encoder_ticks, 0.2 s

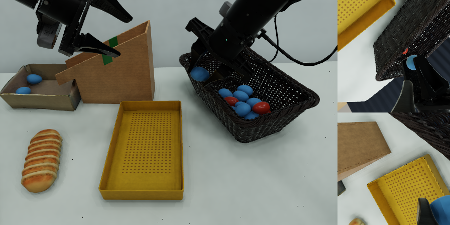R joints 21 126 -86 32 31 32, 450 -41 145, 27 41 -87, -49 -71 -50, 33. L joints -5 119 -85 -61 57 -28, 452 111 229, 22 -74 -63, 77 -27 58, 64. Camera 29 13 416, 75 2 -66, 1 -100 -2
2292,3480,1074,2413,2399,2408,33,1992,3406,1080,1359,2701,1728,64

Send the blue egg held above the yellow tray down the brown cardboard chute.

2311,3447,1129,2584,2340,2147,22,2000,3401,1130,1294,2713,1756,64
